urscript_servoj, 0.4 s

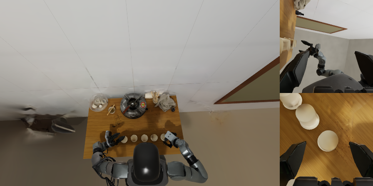R joints 3 -53 8 -35 20 46 34, 193 -165 74, 37 43 -82, 77 -64 1, 72. L joints -19 56 -24 41 -84 68 -92, 202 174 143, 48 -84 23, 11 32 94, 81. Camera 63 34 1166, 42 0 -91, -1 -100 -1
servoj([0.0472, -0.9274, 0.1314, -0.6039, 0.3436, 0.8037, 0.5923]) # right
rq_move(30) # right
servoj([-0.3286, 0.9719, -0.4139, 0.7127, -1.4672, 1.1869, -1.5976]) # left
rq_move(2) # left

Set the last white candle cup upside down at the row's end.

servoj([0.0790, -0.9800, -0.0514, -0.7635, 0.4662, 0.9552, 0.6238]) # right
rq_move(1) # right
rq_move(1) # left
